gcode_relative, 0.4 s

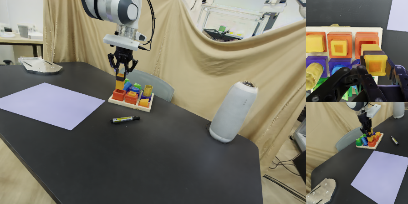R 688 164 135, 2 0 -100, -50 87 -1, 35. Camera 174 -325 372, 79 44 -43, 56 -79 23

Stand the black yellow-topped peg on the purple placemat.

G91 G1 X-102.1 Y26.2 Z-0.8 A0.0 B-0.2 C-1.8 S0.0
